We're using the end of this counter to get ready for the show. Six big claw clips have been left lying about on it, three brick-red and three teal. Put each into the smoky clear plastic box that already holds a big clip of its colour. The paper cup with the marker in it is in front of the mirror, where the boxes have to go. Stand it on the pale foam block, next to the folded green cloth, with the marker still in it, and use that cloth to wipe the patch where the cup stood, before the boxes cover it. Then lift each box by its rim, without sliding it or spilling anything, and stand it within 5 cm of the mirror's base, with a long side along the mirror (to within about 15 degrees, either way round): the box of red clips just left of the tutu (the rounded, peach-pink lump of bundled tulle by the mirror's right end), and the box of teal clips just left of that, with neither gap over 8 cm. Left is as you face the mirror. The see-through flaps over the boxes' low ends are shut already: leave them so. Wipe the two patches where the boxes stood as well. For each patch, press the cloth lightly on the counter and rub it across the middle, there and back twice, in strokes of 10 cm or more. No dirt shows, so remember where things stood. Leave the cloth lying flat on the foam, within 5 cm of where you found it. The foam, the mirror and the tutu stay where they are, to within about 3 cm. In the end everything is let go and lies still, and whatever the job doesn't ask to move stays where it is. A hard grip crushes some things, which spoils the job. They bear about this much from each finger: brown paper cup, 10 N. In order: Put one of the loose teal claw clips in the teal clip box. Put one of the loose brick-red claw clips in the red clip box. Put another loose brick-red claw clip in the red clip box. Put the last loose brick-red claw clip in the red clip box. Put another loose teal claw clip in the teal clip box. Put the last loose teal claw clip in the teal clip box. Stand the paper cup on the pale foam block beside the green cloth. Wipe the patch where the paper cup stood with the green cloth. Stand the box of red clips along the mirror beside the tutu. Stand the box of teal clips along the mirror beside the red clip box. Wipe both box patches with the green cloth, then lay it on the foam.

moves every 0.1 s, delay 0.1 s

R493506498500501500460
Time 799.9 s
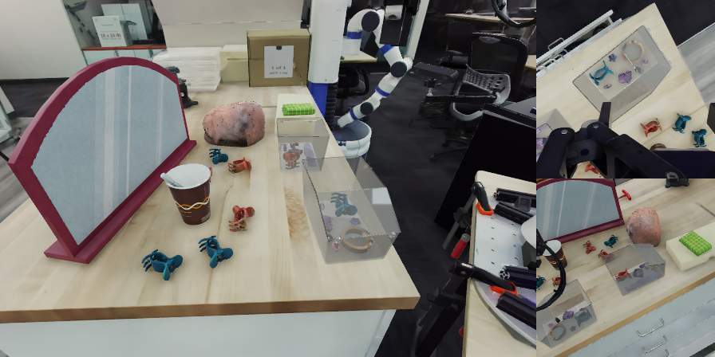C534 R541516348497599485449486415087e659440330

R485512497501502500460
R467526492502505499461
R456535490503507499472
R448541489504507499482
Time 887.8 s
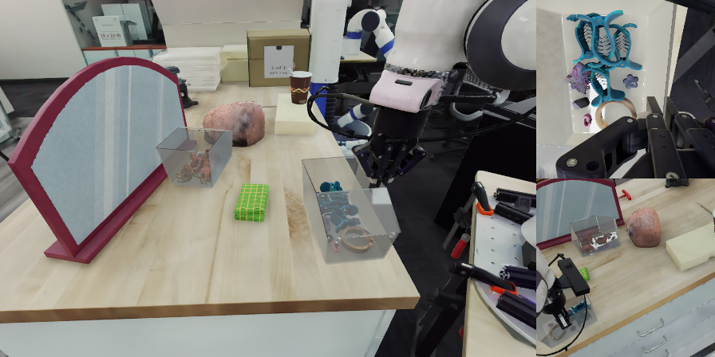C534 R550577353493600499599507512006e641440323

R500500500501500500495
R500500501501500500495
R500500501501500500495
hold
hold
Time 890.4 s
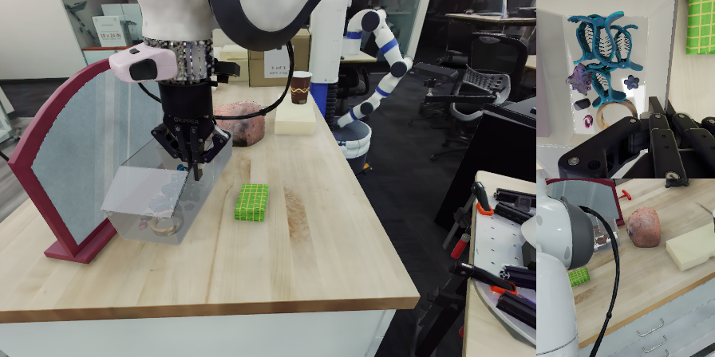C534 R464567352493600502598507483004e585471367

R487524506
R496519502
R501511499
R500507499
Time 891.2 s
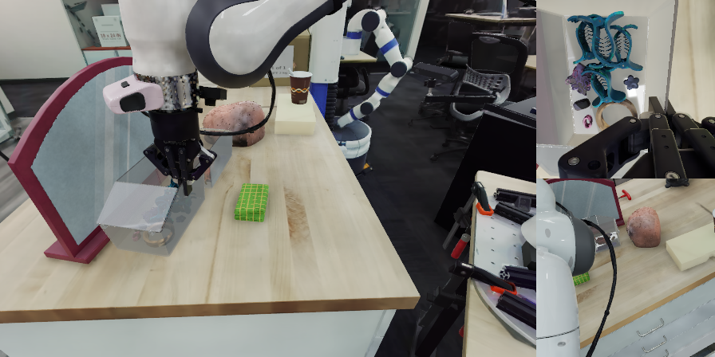C534 R459577354493600502598507481004e578480367

R500504500
R500504500
R500504500
R500504500
R500504500
R500504500
R500502500500500500520
R500500500500500500520
R501492500500500500519
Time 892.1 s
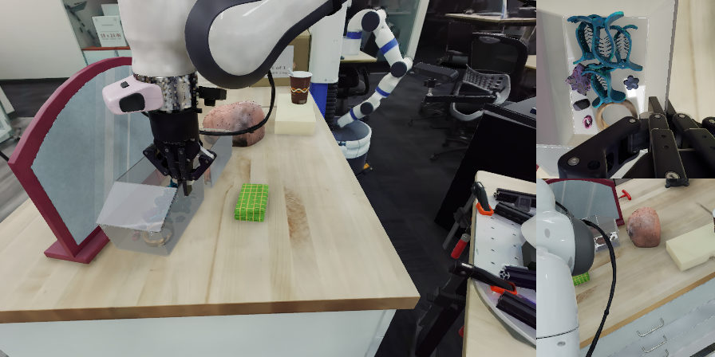C534 R459578354493600502598507481015e578480366

R502482499500500500509
R504467499
R506459498
R518469504502498498500
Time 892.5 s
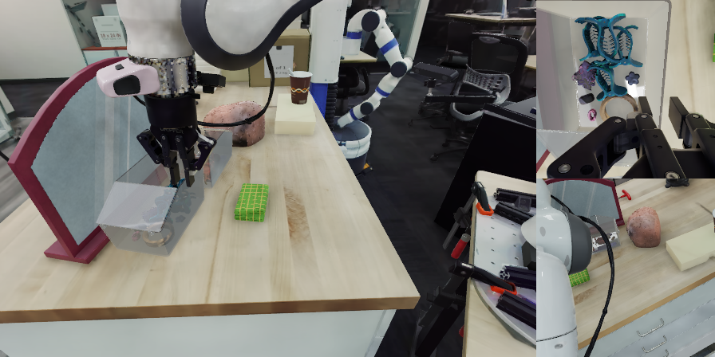C534 R459567354493600502598508481024e581475365

R530484508504497496500
R545504513507497495540
R553510517509496495540
R552513517509496496540
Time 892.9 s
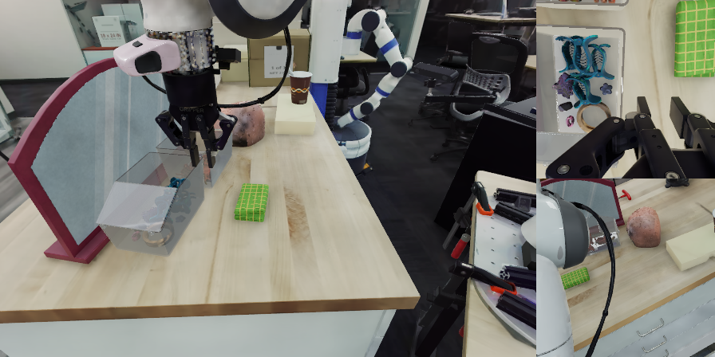C534 R472564359499599510599503485031e587467365

R544511515508497497540
R529507510506498498540
R519504505504499499532
R508501502501499500522
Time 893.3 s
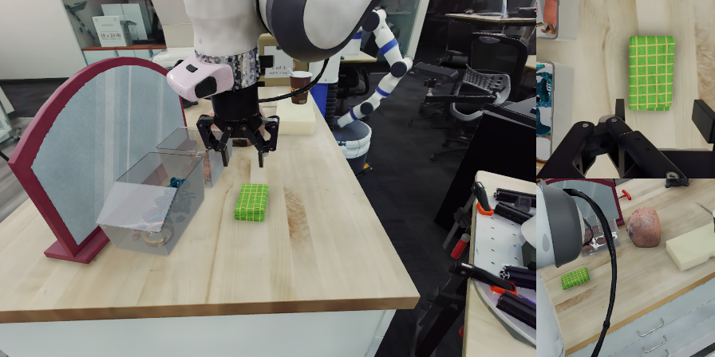C534 R487569364502598520599500490070e596458363

R504500502500500500513
hold
R502499499
R502499499
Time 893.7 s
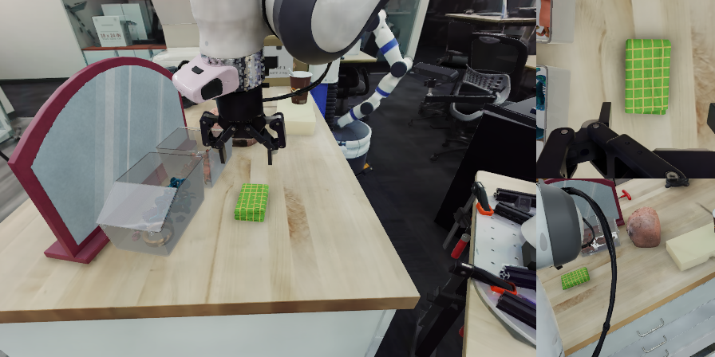C534 R489569364502598521599500490087e597457363

R502499499
R502499499
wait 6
R500511502
R501521504
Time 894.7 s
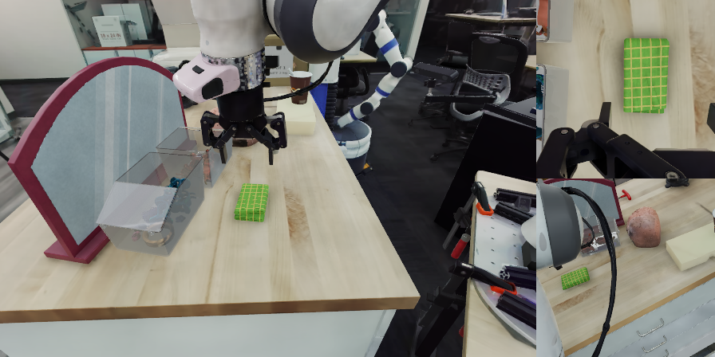C534 R489569364503598521599499490087e596458363

R499542509
R499554512
R498548510
R497532507
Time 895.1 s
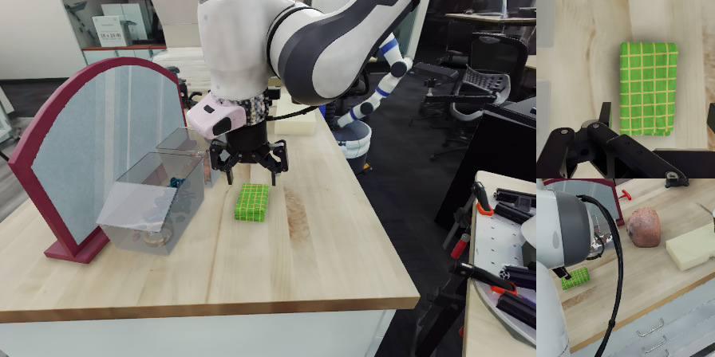C534 R490586368503598520599499490087e592463366

R497516505502500501460
R498515503501500500460
R498511502501500500460
R497504502501500501460
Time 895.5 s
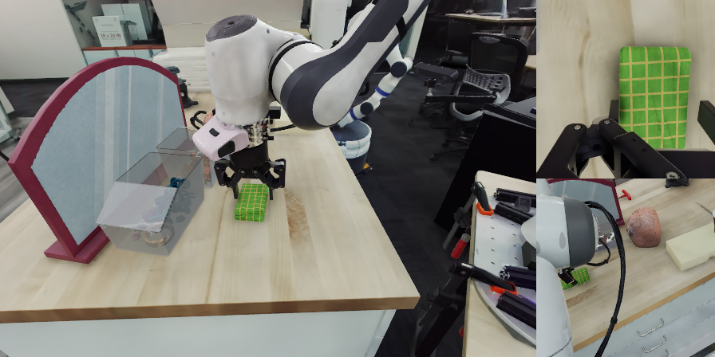C534 R490594369503598520599499490069e589467368

R497500501501500501460
R499501501500500500460
R499501501500500500460
hold
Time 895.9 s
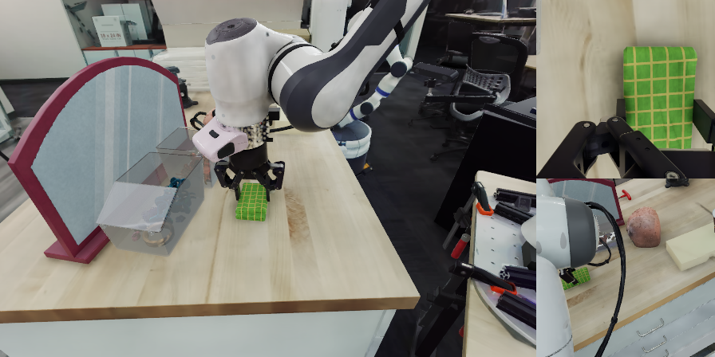C534 R490594370503598521599499490064e589467368

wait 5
R500492500
R500483500
R510474499
R522472498
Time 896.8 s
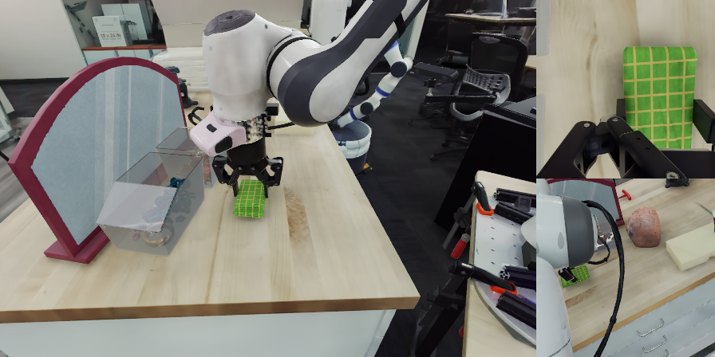C534 R490589370502598521599500490064e592463366

R545483496500499500490
R560493495
R569500493500498501490
R566498494
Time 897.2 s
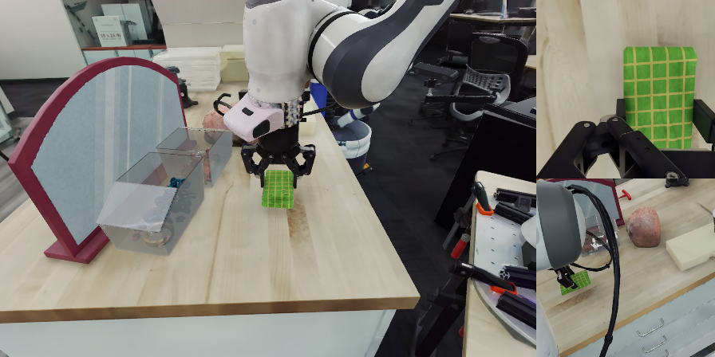C534 R508585368502598521600499491064e603453361

R562498494
R560499494500499500490
R541510496
R525519498
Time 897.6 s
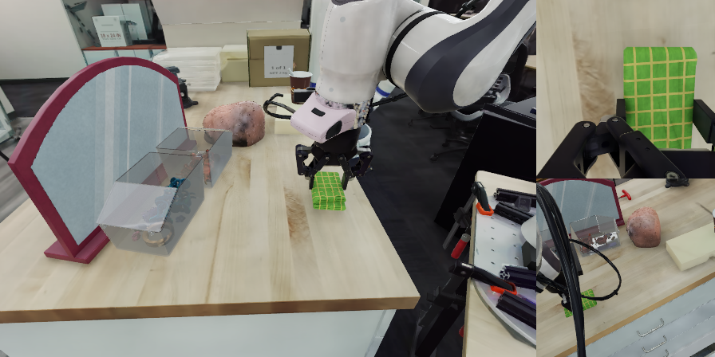C534 R532585366502598521600500493064e617444351

R508525500
R503523503
R500514501
R499508500
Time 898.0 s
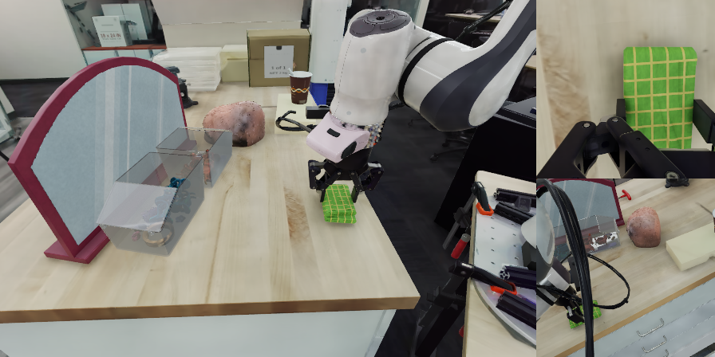C534 R536594365502598521600500493064e615445354

R500504500
R501504501
R501504501
R501504501
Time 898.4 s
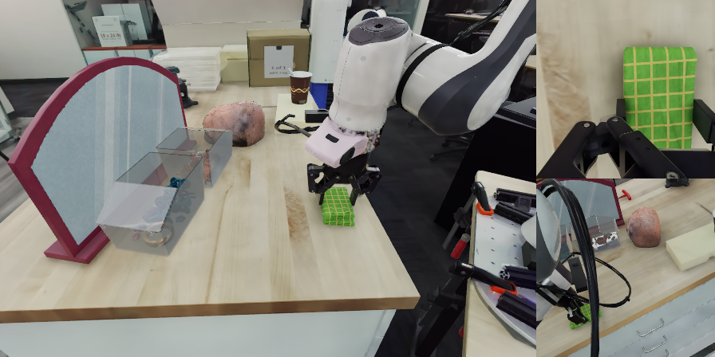C534 R536595365501598521600500493064e614446356

R501504500
R502504500
R502504500
R502504500
R502504500
R502504500
R502503500
R502501500
R501500492
R501499483
R500500476
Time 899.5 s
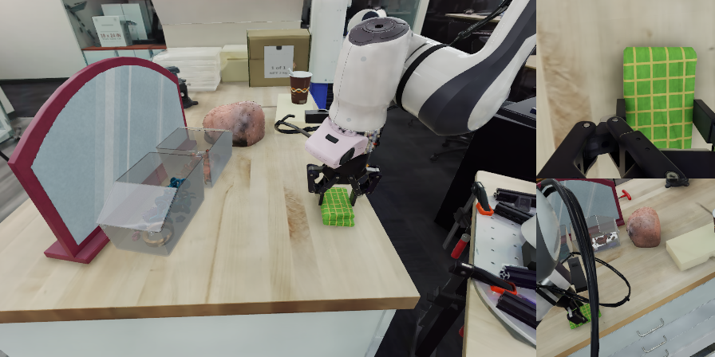C534 R535595364501598521600500493064e613446355

R501500478
R501502481
R501502480
R501502479
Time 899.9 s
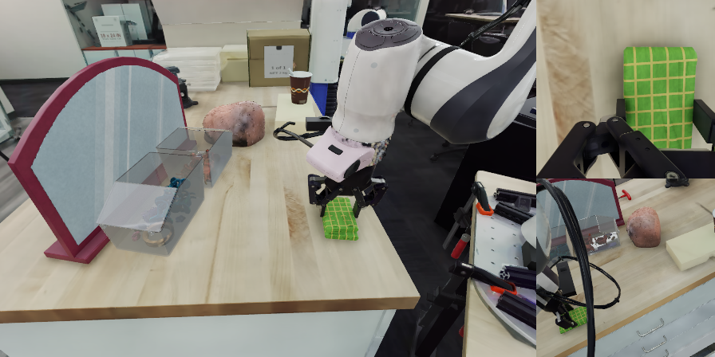C534 R535595355501598521600501493064e613446353

R501500479
R501501479
R500501479
R500502480
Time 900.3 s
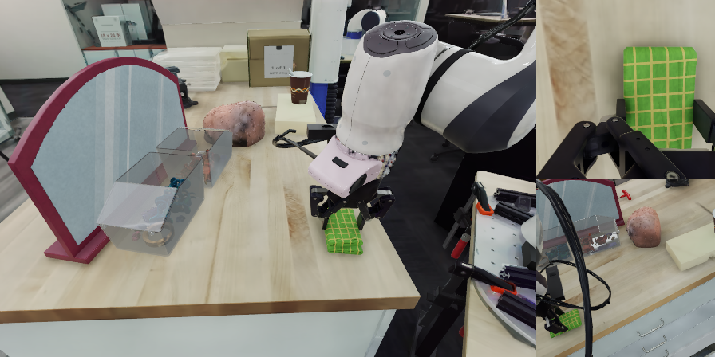C534 R534595345501598521600501493064e611446351

R500503480
R501503479
R501504478
R502501495
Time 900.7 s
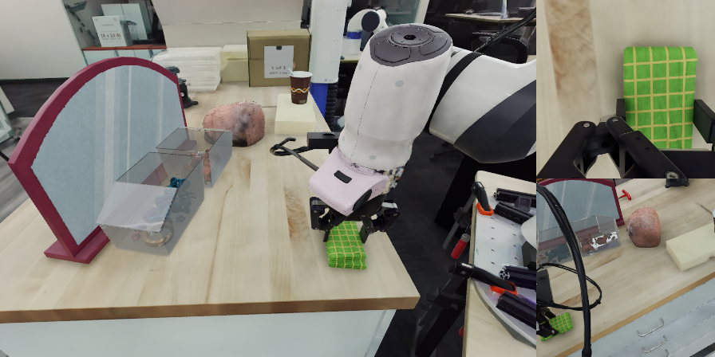C534 R533594339501598521600500493064e610447350

R504503503e499501503
R504504510
R504503523
R504503525
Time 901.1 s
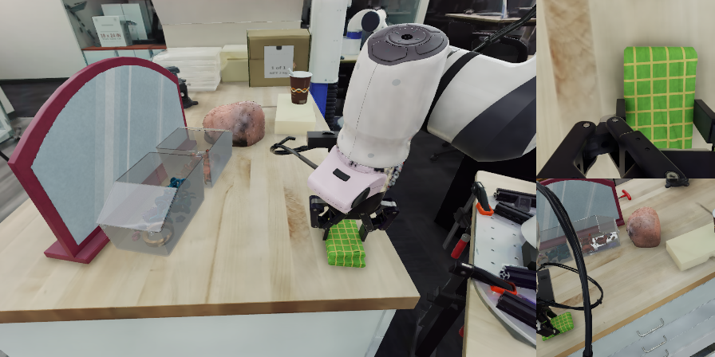C534 R533595341501598521600500492064e610447351

R506500523
R507501528
R505501522
R504500519
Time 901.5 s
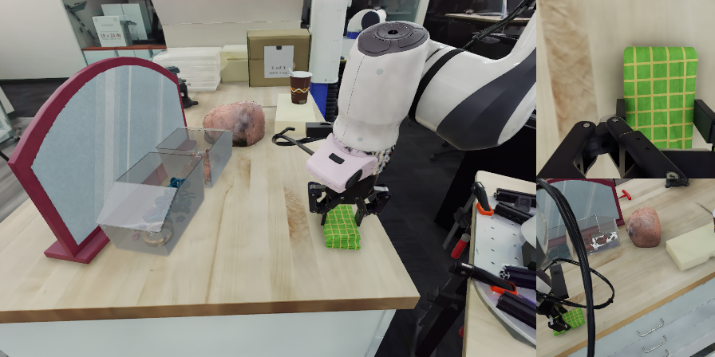C534 R534595351501598521600500493064e612446353

R505502523
R504503523
R504503521
R505501521
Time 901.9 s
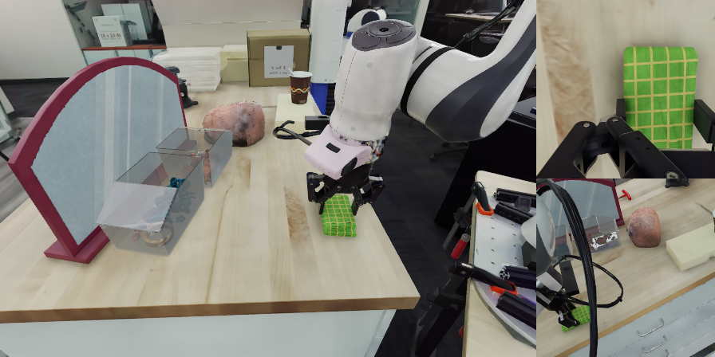C534 R535595360501598521600501493064e613446355

R505499523
R504498505
R502498486
R501499474
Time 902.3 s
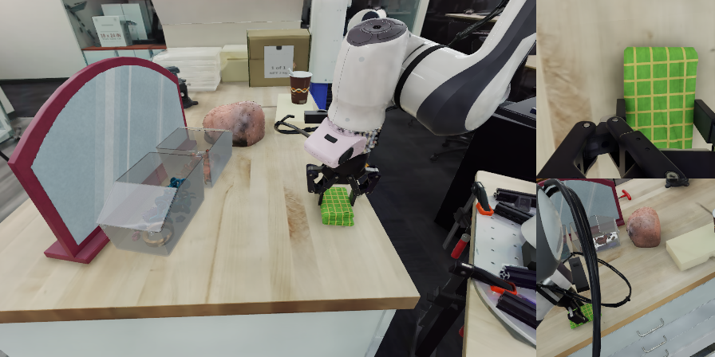C534 R535595364501598521600500493064e613446356

R501500479
R501502482
R500503481
R500502480
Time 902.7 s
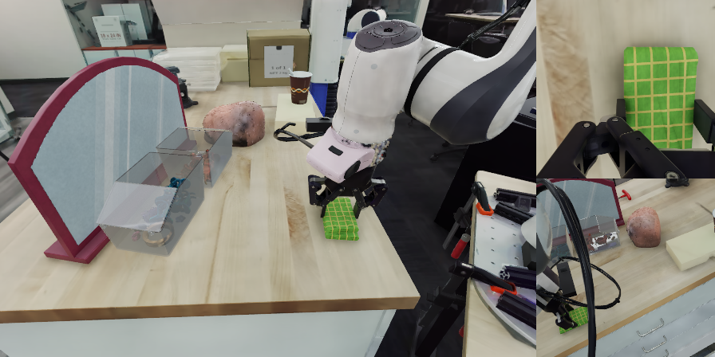C534 R535595354501598521600500493064e612446353

R500503479
R501504479
R501505478
R502506477
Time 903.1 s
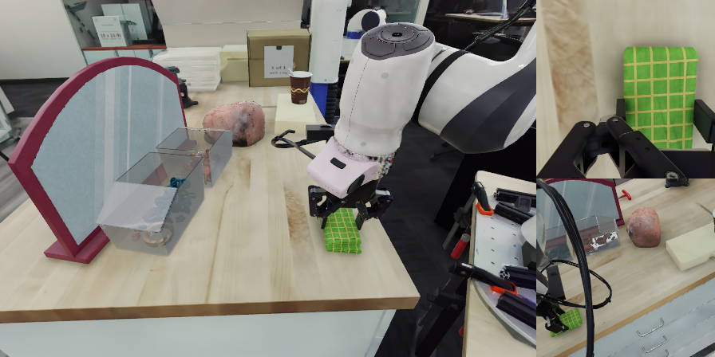C534 R534595346501598522600501493064e611447351

R502503476
R502502475e496501494
R502503472
R503504495
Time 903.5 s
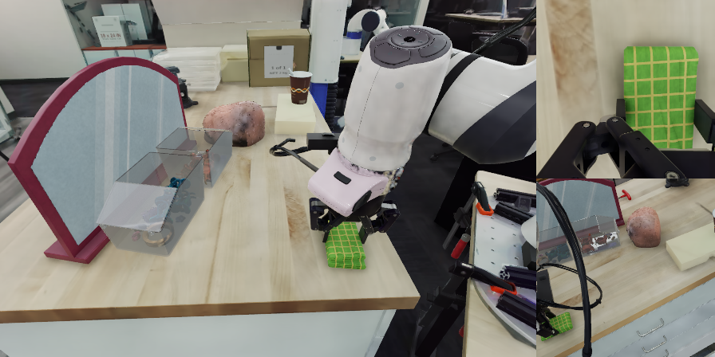C534 R533595336501598521600501493064e609447350

R503506516
R504505526
R506505525
R500500500500500500490
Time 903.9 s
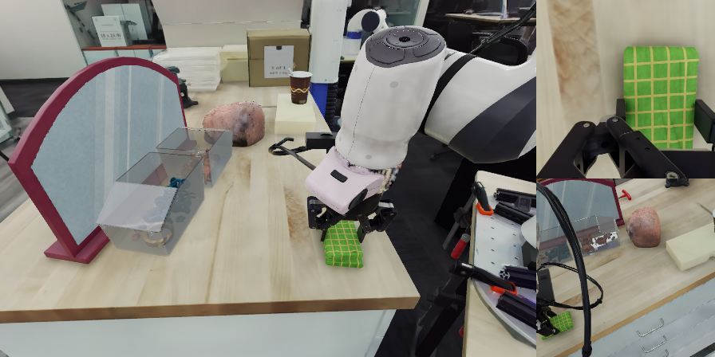C534 R532595340501598521600501492064e609447350

R500500500
R500500488
R500500492
hold
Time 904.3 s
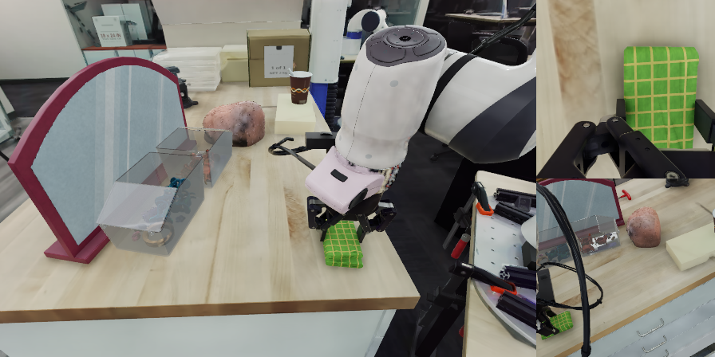C534 R532595339500598521600501492064e609447350

hold
hold
hold
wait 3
R500500500500500500514
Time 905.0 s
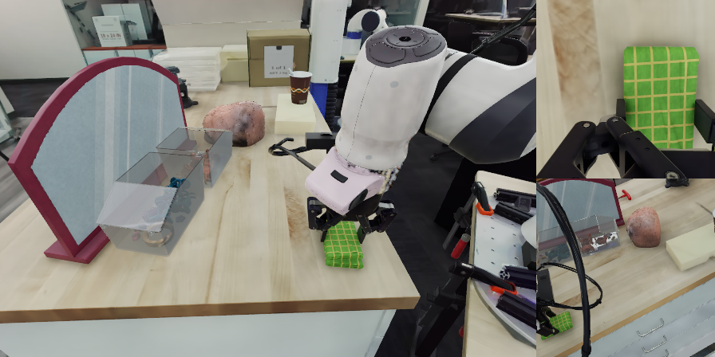C534 R532595339501598521600501492064e609447350

R500500500500500500508
R500499500500500500508
R500498500
R500498500500500500460
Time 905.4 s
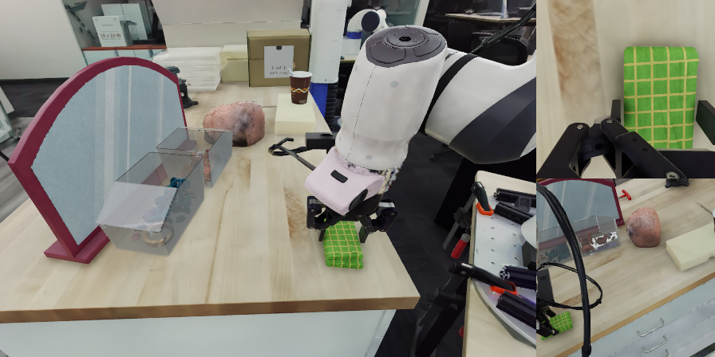C534 R532595339501598521600501492071e609447350

R501498500500500500460
R501499500500500500460
R501499500500500500460
R500491500500500500460
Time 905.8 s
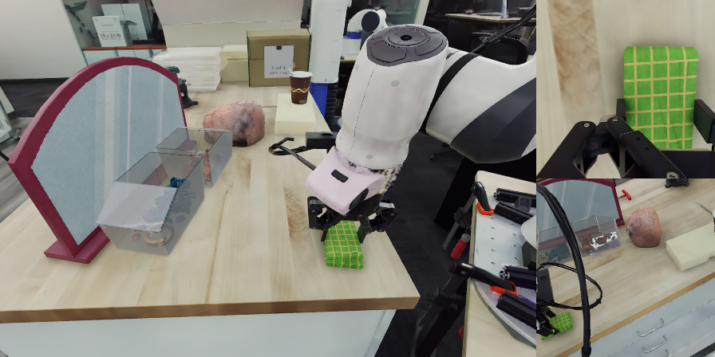C534 R532595339501598521600501492064e610447350

R500482500500500500460
R503474495500499499490
R506472488
R506493488
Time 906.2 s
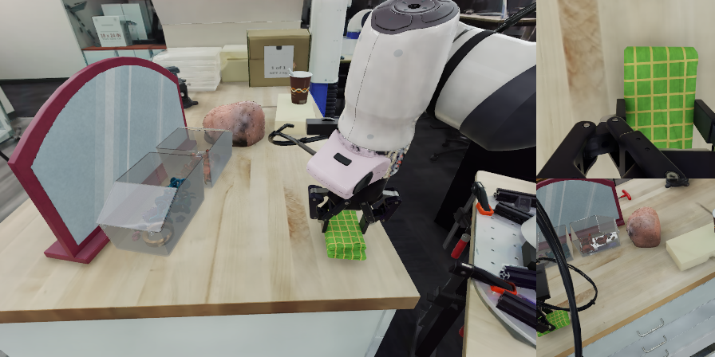C534 R533587338501598521600501493064e614444346

R504515493
R501529498
R497524501
R497511501
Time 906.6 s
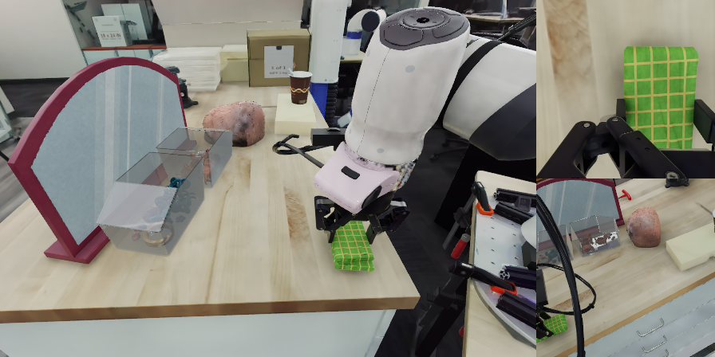C534 R535592336502598520600500493064e613445347

R499506498
R498505499
R498506500
R498504500
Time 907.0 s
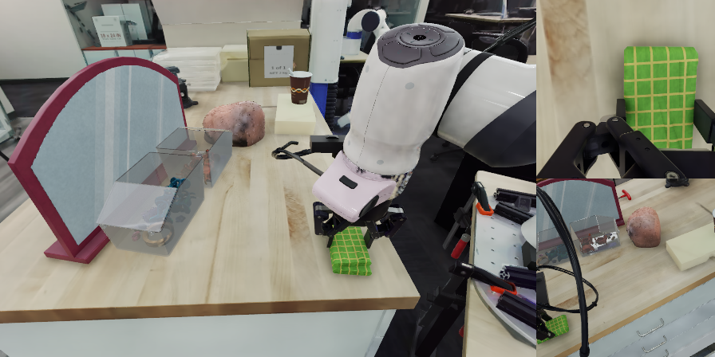C534 R534595335501598521600500493064e610446349

R499502500
R499502499
R499502499
R499502499
R500502500
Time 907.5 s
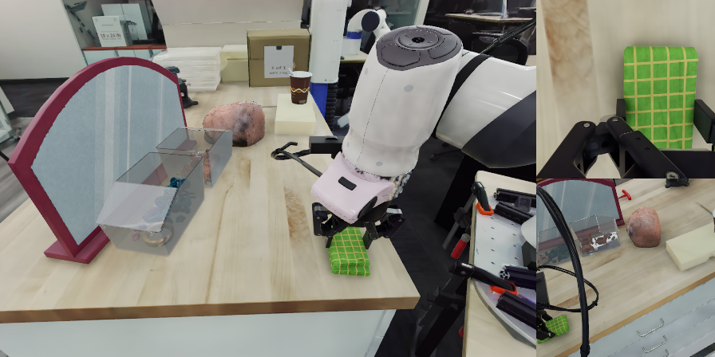C534 R534595336501598521600500493064e610447349

R500502500
R500502500
hold
R500501500
R500501508
R501500517
R502499523
R503499522
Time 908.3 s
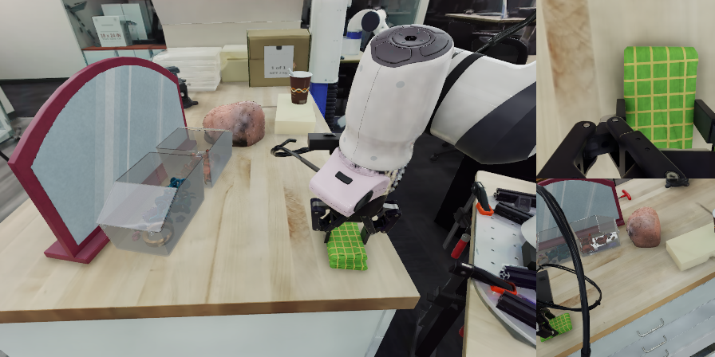C534 R534595341501598521600500493064e610447350

R503499519
R501501520
R501503521
R501503520
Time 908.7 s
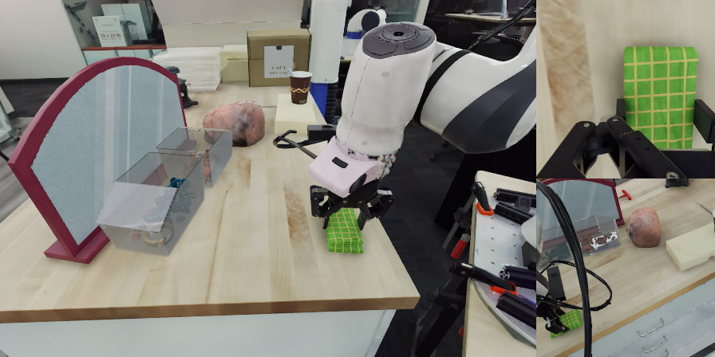C534 R534595349501598521600501493064e612446352

R503504521
R504504522
R505505524e499501507
R505503530
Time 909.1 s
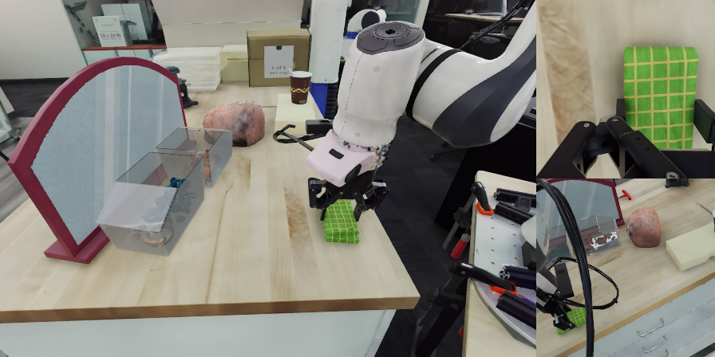C534 R535595354501598521600501493064e612446353

R505505531e500502509
R504506538
R502507501
R503505483
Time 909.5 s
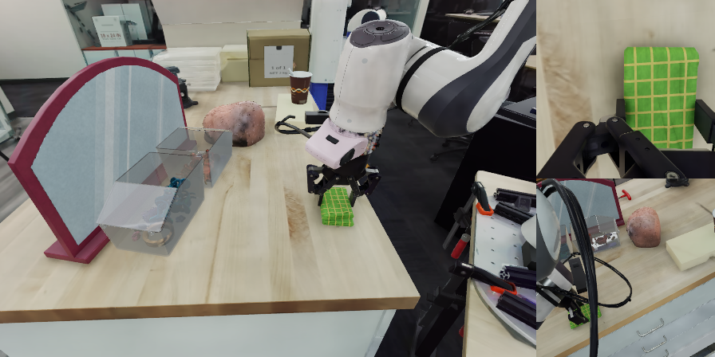C534 R535595365500598521600501493064e613446355

R502503475
R502503472
R502502475
R501503477
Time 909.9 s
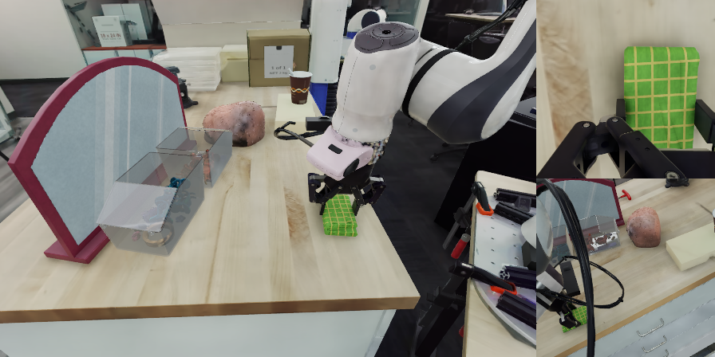C534 R535596357500598521600501493064e612446353

R500504476
R499506468e491504497
R499506463
R501508477e490505499
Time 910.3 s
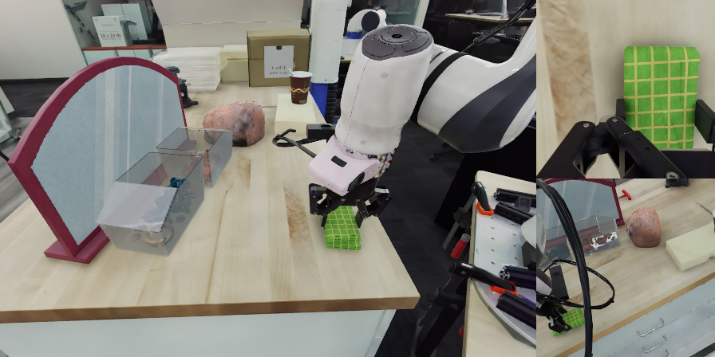C534 R534596348501598522600501493064e611446352

R500507476
R501507470e490505498
R500507465
R500510463e485507497
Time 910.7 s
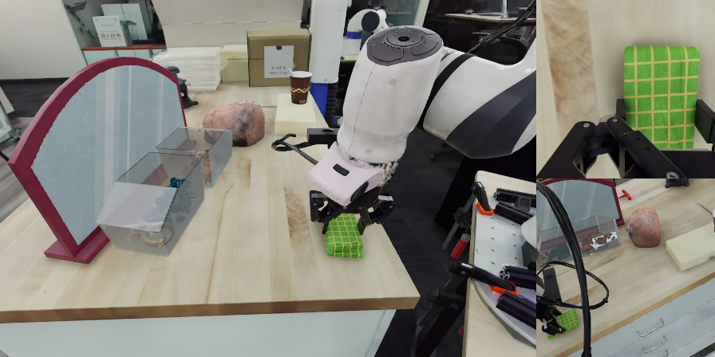C534 R534596344500598521600501493064e610447351

R500509475
R504505507e498502503
R502504512
R503502521
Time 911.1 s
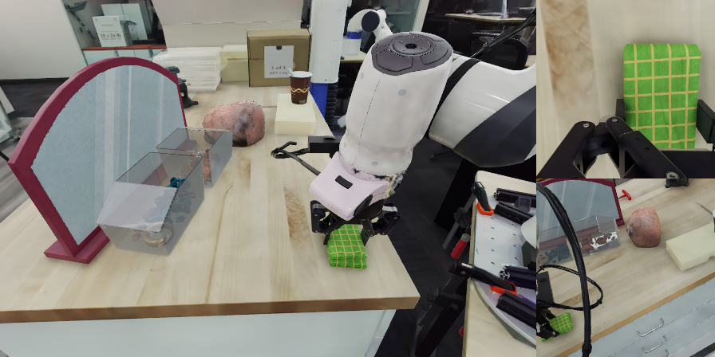C534 R534596340501598522600501493064e609447351

R504502526
R505499522
R504500520
R502501521
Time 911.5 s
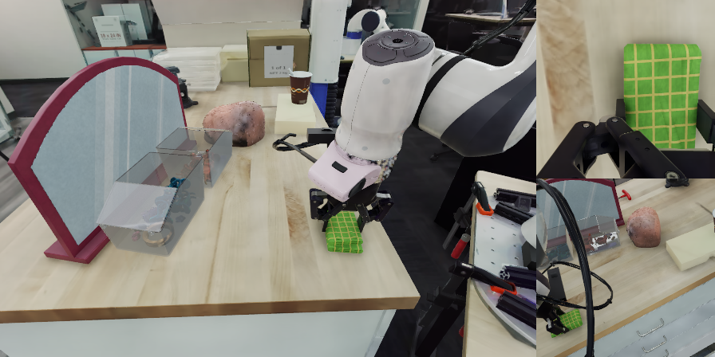C534 R535597348501598521600500493064e610447353

R501502520
R502502520
R503503521
R503503522
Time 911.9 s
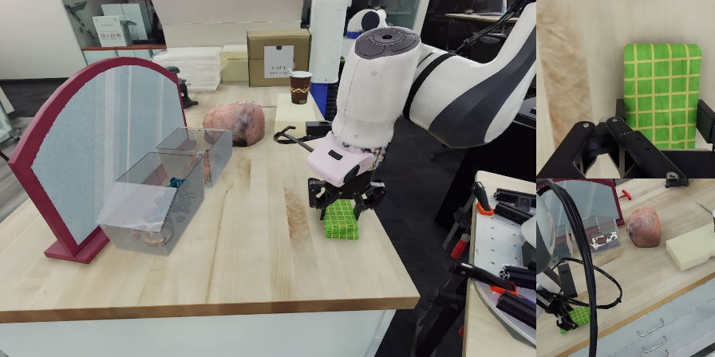C534 R535597357501598521600501493064e611447354

R504501522
R504498522
R502499504
R499499485
